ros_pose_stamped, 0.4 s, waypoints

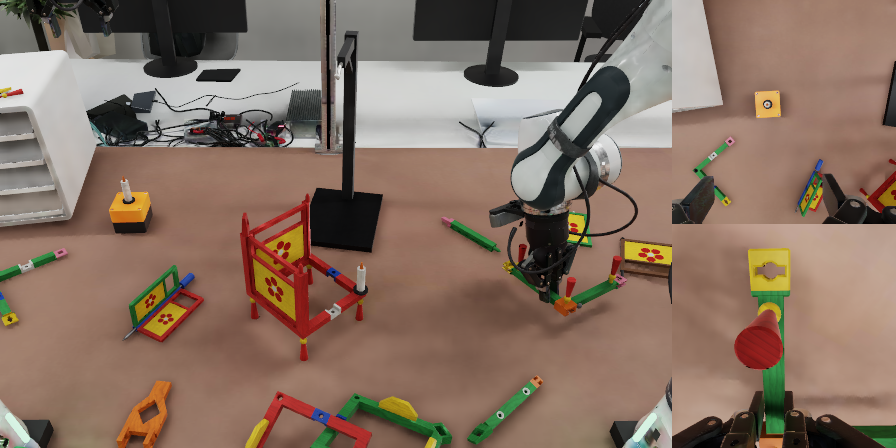R 324 -421 53, -26 -17 -95, 49 -87 2, 17. L 558 450 466, 9 -3 -100, 1 -100 4, 84. Camera -502 0 817, 81 -1 -59, 0 -100 1
right_pose: {position: {x: 0.3244, y: -0.4210, z: 0.0533}, orientation: {x: 0.956, y: 0.251, z: -0.147, w: 0.048}}
right_gripper: {position: 0.0166}
left_pose: {position: {x: 0.5577, y: 0.4504, z: 0.4664}, orientation: {x: 0.999, y: 0.004, z: 0.045, w: 0.018}}
left_gripper: {position: 0.0844}

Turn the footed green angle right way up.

right_pose: {position: {x: 0.3164, y: -0.4192, z: 0.0590}, orientation: {x: 0.956, y: 0.253, z: -0.145, w: 0.038}}
right_gripper: {position: 0.0000}
